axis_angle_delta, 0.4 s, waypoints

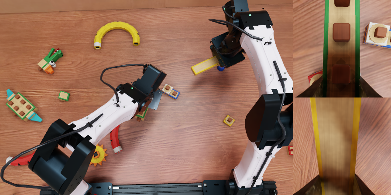R 420 -217 159, 14 7 -99, -90 -42 -15, 32. L 332 21 81, 42 -15 -90, -37 -93 -2, 31. Camera 19 24 908, 34 1 -94, -2 -100 -1

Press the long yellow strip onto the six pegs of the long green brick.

right position: -0.2 -0.2 0.1; rotation: -0.33 -0.30 -0.89 0.2; gripper: 0.0
left position: -9.9 -14.0 0.0; rotation: -0.13 -0.14 -0.98 19.1; gripper: 0.0
